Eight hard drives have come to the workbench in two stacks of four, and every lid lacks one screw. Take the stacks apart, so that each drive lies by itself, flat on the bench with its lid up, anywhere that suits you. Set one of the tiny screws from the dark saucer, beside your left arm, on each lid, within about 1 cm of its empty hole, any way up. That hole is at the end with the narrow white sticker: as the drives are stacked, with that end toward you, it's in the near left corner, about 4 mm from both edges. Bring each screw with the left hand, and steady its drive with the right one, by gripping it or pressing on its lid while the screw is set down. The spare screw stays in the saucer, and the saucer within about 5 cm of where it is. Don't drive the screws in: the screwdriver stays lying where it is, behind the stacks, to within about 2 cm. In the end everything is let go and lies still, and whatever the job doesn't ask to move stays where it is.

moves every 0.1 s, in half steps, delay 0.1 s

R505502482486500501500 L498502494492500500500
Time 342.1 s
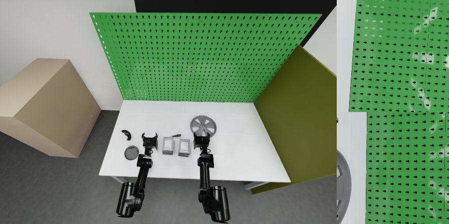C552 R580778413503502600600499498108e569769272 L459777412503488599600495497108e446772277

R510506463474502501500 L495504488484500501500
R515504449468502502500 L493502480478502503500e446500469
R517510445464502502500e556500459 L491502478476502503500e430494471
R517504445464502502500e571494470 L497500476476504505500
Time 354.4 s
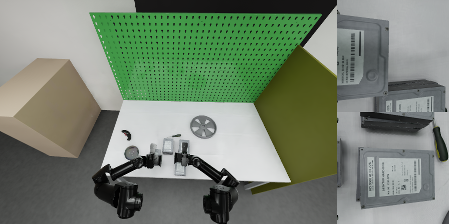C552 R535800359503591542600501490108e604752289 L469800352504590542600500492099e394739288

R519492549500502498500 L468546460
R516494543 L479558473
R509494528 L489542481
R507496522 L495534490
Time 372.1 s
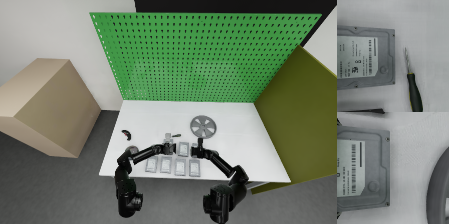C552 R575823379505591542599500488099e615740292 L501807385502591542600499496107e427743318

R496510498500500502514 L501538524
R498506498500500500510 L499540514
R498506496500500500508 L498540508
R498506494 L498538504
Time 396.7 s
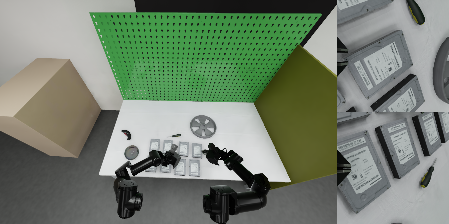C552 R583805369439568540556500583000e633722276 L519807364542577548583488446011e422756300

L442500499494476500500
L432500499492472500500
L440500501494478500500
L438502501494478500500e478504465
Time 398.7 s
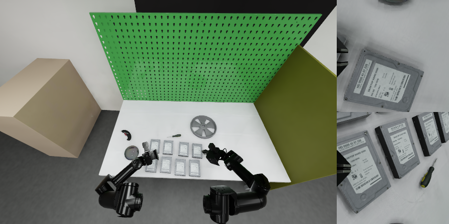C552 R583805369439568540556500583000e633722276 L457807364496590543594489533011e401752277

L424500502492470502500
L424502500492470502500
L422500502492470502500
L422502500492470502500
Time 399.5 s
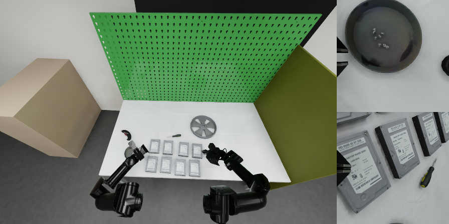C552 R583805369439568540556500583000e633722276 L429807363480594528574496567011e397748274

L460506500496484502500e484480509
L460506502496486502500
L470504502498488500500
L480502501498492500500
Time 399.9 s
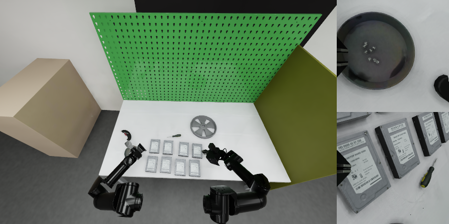C552 R583805369439568540556500583000e633722276 L423809363477594523567498574011e395746274

L484506501
L486508503500496500500e489484511
L486510503500494500500e489484513
L486510503
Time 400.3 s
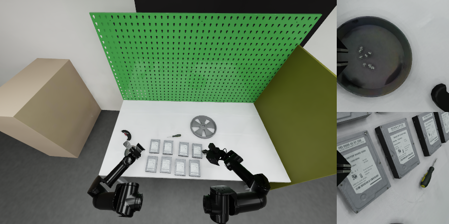C552 R583805369439568540556500583000e633722276 L420810363476595522565499576011e394745275

L490510501498496502500
L488510501
L494506502
Le492490506
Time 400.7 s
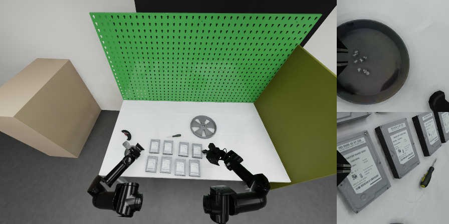C552 R583805369439568540556500583000e633722276 L418812363474595520563501578011e394744276

Le492490506
hold
hold
hold
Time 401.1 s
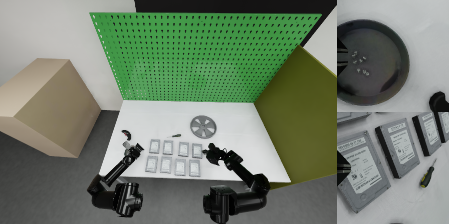C552 R583805369439568540556500583000e633722276 L418812363474595520563501578011e393743277

L481506517
L462512532
L454514534500496500500
L460514532
L479520519
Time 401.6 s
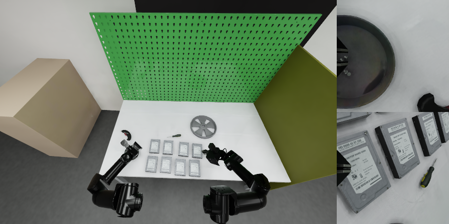C552 R583805369439568540556500583000e633722276 L410815369475595520563500578011e394743279

L492526508
L500522502e500498508
L500512500e496494508
L498504500500500502488
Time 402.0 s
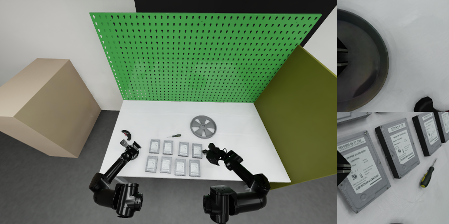C552 R583805369439568540556500583000e633722276 L410819370475595520562500578011e395743281

L498502500500500502488
L498502500500500500495
hold
L498496498
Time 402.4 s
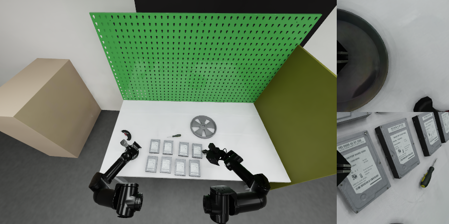C552 R583805369439568540556500583000e633722276 L409819371475595520562500578004e394743282

L500492498
R494500502 L504470500500504500497
R488500503500498500500 L510452501
R480500503500496500500 L530448504502514502497
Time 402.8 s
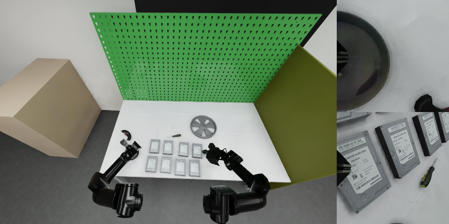C552 R583805369439569540556500583000e633723276 L411814370475595520564500577004e393741282

R474500505500494500500 L550454503502522500497e486476509
R472502505500494502500 L564472507502526500497e495486514
R472502505500494502500 L567486511502528502497
R474504503 L573496510502530500497
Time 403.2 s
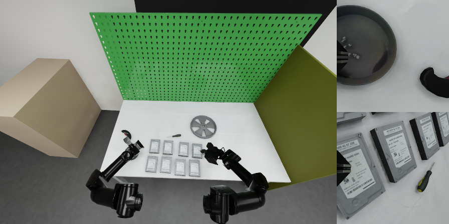C552 R578805370437568538553501585000e632724277 L422808371479594526576500565004e392739284

R472502505502494500500 L575498512502530498497
R470502504500494500500 L575498512502530498497
R470502504500494500500 L575498514504530500497
R472502503 L575498514504528500497
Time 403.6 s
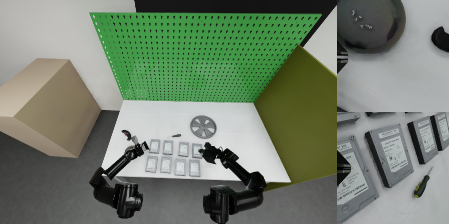C552 R574805371436568536550500587000e631726279 L436808374485594531588499547004e395741288

R472502503500494500500 L577498510502528498497
R472502503500494500500 L575498510502530500497
R472502505500494500500 L573498508502530500497
R472502505 L576498506502528500497
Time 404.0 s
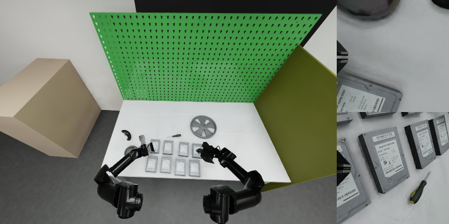C552 R569805371435568534547500588000e629727281 L451807375492593535596498527004e400744293

R472502505500494500500 L574498504502528500497
R470502506500494500500 L576500502502530498497
R472502505500494500500 L574500500502530500497
R472502505 L574498498502530500497
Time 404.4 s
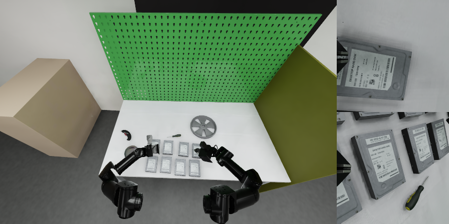C552 R564806372434568532544501590000e628729284 L466808376500593537600498507004e405746298

R472502505500494500500 L578498498502530498497
R474502503 L564498499502524500497
R476502505502496500500 L564498497502524500497
R474504503502496500500 L570498496502528500497
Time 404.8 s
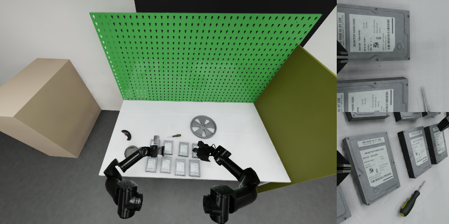C552 R560806373433568530541500591000e626731286 L480808375507592537599497487004e411747303

R476502503500496500500 L564498497502526500497
R476502503500494500500 L564498499504526500497
R474502505500494500500 L570498496502528500497
R476502505 L566498495502526500497
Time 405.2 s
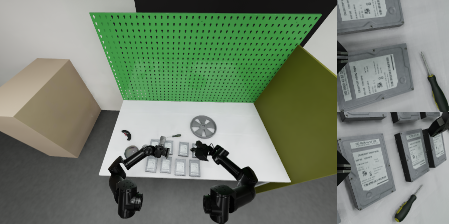C552 R555806373432568528538500592000e624732288 L493808374515592536595498468004e417747308

R476504505500496500500 L564496499502524500497
R476506503500494498500 L566498497502528500497
R474510503 L574498494502530500497
R474510505500494500500 L574498492502528502497
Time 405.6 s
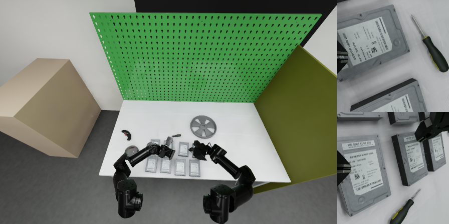C552 R551807374432568526536500593000e622733290 L507807373522591534587498450004e425746314

R478514503 L573498486502528500497
R480514503 L569498482502528500497
R486510501 L542498490502518500497
R490508501500498500500 L534500490502514500497
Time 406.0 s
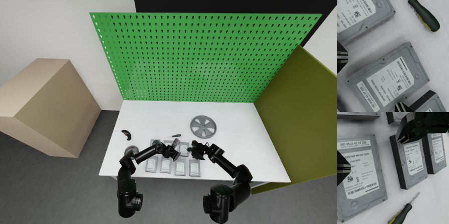C552 R548809375431568525534501594000e620735292 L520807370528591531577498436004e433745318

R492508500 L532506490502514502497
R492510500 L537506486500514500497
R492508500500498500500 L530504490500512500497
R494506498 L516502495502506502497
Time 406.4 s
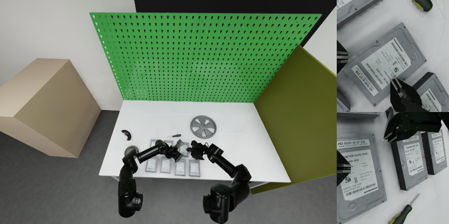C552 R547811375431568524534500594000e619736292 L526808368531591529570499429004e436744320

R494504498 L512506497502504502497
R496504498 L512510497500506500497
R496504498 L512510497
R496506500 L510510499500504500497
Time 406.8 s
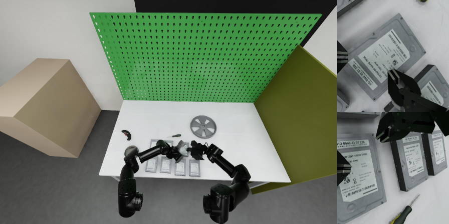C552 R547811375431568524533501594000e618736293 L528810367531591528568499427004e438744321

R496506500 L512510497500506500497
R496504500 L512510497
R496502498 L508506500
L504502500
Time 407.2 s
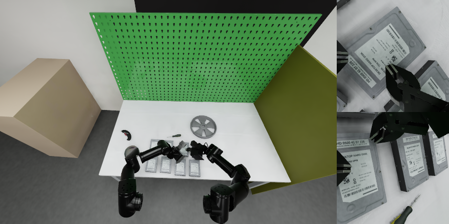C552 R546812375431568524533500594000e618737293 L529811367532591527566499425004e440744321

hold
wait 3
R500504500 L502502504
R500508500500498500500 L504506506
R500508500 L502506504
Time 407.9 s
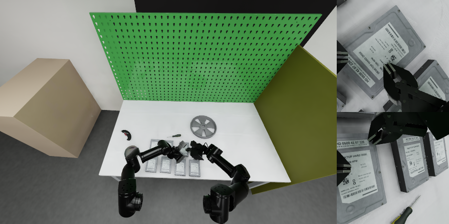C552 R546812375431568524533500595000e618737293 L530812368532591527566499425004e440744321

R500504500 L500504500
R500502500 L500504500
R500504500 L500504500
R500504500 L500504500
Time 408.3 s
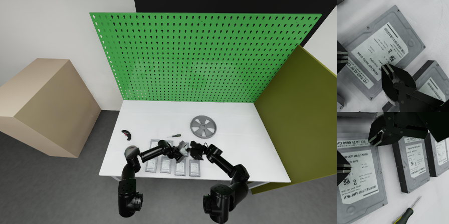C552 R546813375431568523532500595000e617737293 L530813368532591528566500425004e441744322

R500504500
R500506500 L500502498500502500514
R500506500 L500502498500502500508
R500506500 L498502500500500500505
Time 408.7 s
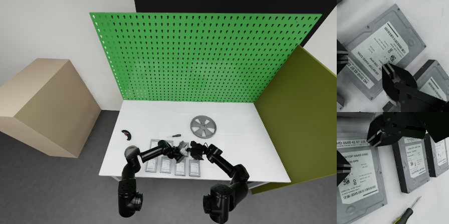C552 R546813375430568523532500595000e617737293 L530813368532591527566499425011e441744322

R500506500 L500500500
R500506500 L498492500
R500506498 L498486500
R500506498 L478478501500494500500
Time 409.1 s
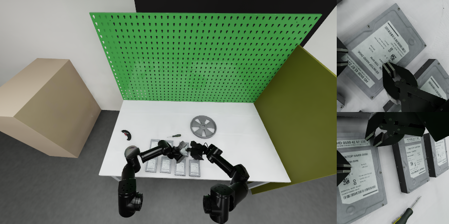C552 R546813375430568523532500595000e617737293 L530812367532591527566499425011e439744321

R500506500 L456472502500488500500
R506484498 L438478501500484500500
R512462495 L434486497498482500500
R526452497 L432496495498480500500
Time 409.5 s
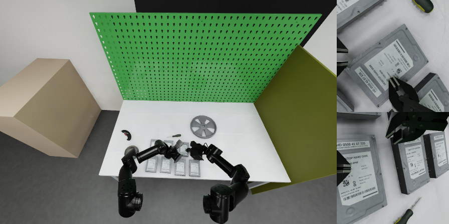C552 R546811374430568522532501595000e619736292 L519807367528591530573499432011e432744319

R538452500 L430500496498480500500
R528472499 L428502494498480500500
R514488503 L428502496498480500500
R504496504 L428502496498482500500
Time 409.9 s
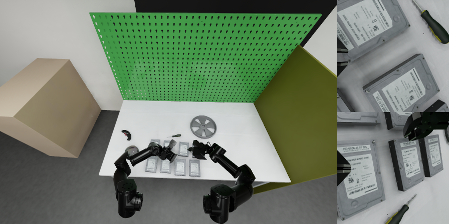C552 R550805373431568523532501595000e622732290 L505807367524591533582499443011e421745313

R504496504 L428502496498482500500
R504496504 L428502496498480500500
R504496504 L428504494498480500500
R502498502 L428504494496480502500
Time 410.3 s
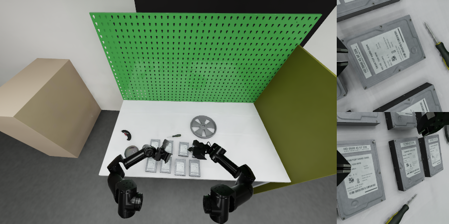C552 R550805373431568523532501595000e623732290 L491807366519592535589498455011e411744306

L428502494496480502500
L430500496498480500500
L428502496498480500500
L428502496498480502500
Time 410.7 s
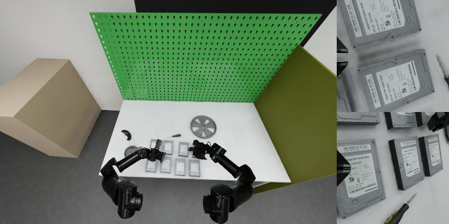C552 R550805374431568523532501595000e623732290 L477807365514593535595498468011e403741300

L426502496498480502500
L428502494498482500500
L428502494498482500500
L428502494498480502500
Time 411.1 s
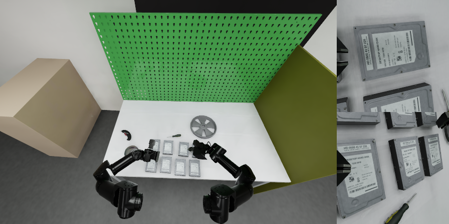C552 R550805374431568523532500595000e623732290 L463807365509593536598498482011e395737294

L428502494498480502500
L428502494498480502500
L428502494498480500500
L428502494498482500500
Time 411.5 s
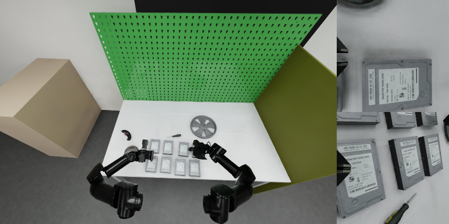C552 R550805374431568523532500595000e623732290 L449807364503594535600498496011e389731289

L428502494498482502500
L428500494498480502500
L428500494498480500500
L428500496498480500500
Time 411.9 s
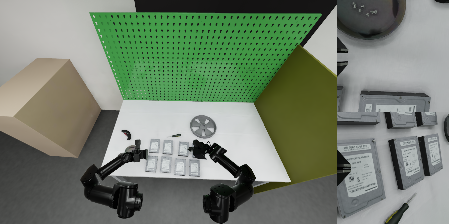C552 R550805374431568523532500595000e623732290 L435807363498594534599498510011e385725284

L430502496498482502500
L454502496498490502500
L464506496498490502500
L466506498498490500500
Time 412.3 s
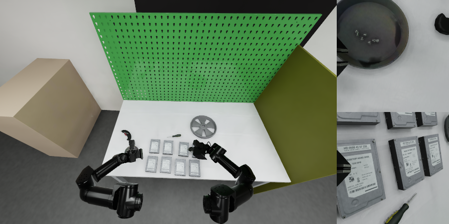C552 R550805374431568523532501595000e623732290 L425808362494594533598499520011e382721282

L462506498498490500500
L468506500500492500500
L480504499
L486506499
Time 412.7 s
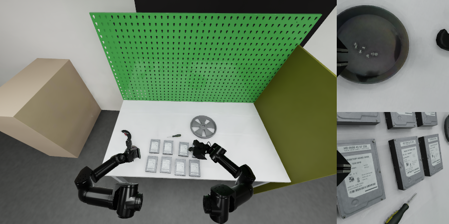C552 R550805374431568523532501595000e623732290 L419809362493595532597499525011e382719281

L488510499500496500500
L486512499
L488512499
L490514499500498500500
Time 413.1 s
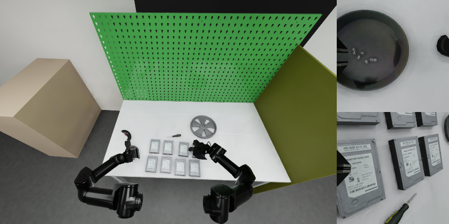C552 R550805374431568523532501595000e623732290 L416810362492594532596499526011e381719280

L492514496498496500500
L496510496
L500504498
hold
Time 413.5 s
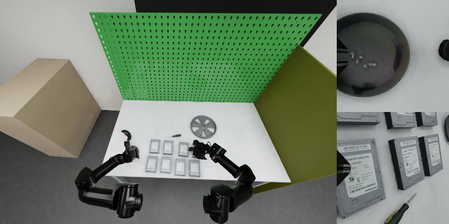C552 R550805374431568523532501595000e623732290 L415812362491595531596500528011e382720281

hold
L495508520
L488516541
L486516547
L488514543
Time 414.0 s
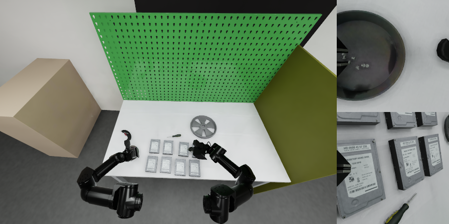C552 R550805374431568523532500595000e623732290 L413815367491595530596500528011e384724283

L495518526
L499520512
L502518502
L500512500
